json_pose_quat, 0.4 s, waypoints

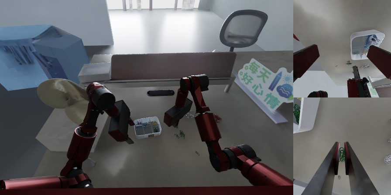R 539 -163 58, 0 1 -100, 64 -77 -1, 9. L 448 72 127, 0 -34 -94, 100 1 0, 92. Base. Head 0 45. Camera 92 -5 717, 71 0 -71, -1 -100 -1
{"right": {"position": [0.539, -0.163, 0.058], "rotation": [0.003, -0.940, -0.340, -0.001], "gripper": 0.009}, "left": {"position": [0.448, 0.072, 0.127], "rotation": [0.122, 0.695, 0.698, -0.123], "gripper": 0.092}, "base": [0.000, 0.000, 0.000], "head": [0.000, 0.780]}

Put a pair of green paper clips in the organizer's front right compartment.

{"right": {"position": [0.540, -0.103, 0.058], "rotation": [0.004, -0.980, -0.201, 0.004], "gripper": 0.004}, "left": {"position": [0.447, 0.071, 0.126], "rotation": [0.121, 0.692, 0.701, -0.122]}, "head": [0.000, 0.777]}
